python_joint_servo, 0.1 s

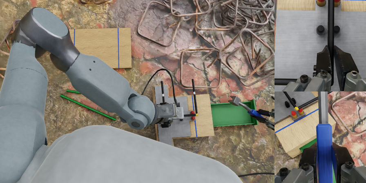R joints 31 4 -106 90 41 20 -50, 321 -346 267, 11 66 -74, 99 -16 0, 16. L joints 2 -66 93 -108 -79 23 -36, 243 -94 139, 19 -46 -87, -92 -38 0, 8. Camera 108 20 1174, 18 6 -98, 31 -95 0
right.servo_j([0.540, 0.076, -1.843, 1.568, 0.719, 0.346, -0.870])
right.gripper.move(0.016)
left.servo_j([0.041, -1.156, 1.631, -1.890, -1.378, 0.397, -0.630])
left.gripper.move(0.008)

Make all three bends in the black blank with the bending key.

right.gripper.move(0.000)
left.servo_j([-0.123, -1.149, 1.705, -1.875, -1.216, 0.425, -0.297])
left.gripper.move(0.000)
